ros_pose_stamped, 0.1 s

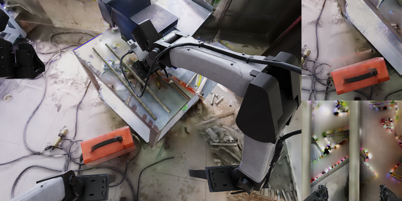R 414 46 97, 36 30 -88, 59 -81 -3, 41. L 274 323 314, 48 1 -88, 0 -100 -1, 94. Camera 48 44 591, 42 -5 -91, -6 -100 3
right_pose: {position: {x: 0.4138, y: 0.0455, z: 0.0972}, orientation: {x: -0.924, y: -0.298, z: -0.224, w: 0.089}}
right_gripper: {position: 0.0411}
left_pose: {position: {x: 0.2738, y: 0.3235, z: 0.3141}, orientation: {x: -0.969, y: 0.000, z: -0.245, w: 0.005}}
left_gripper: {position: 0.0940}

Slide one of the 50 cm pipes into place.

right_pose: {position: {x: 0.4197, y: 0.0489, z: 0.0979}, orientation: {x: -0.920, y: -0.305, z: -0.234, w: 0.081}}
right_gripper: {position: 0.0405}
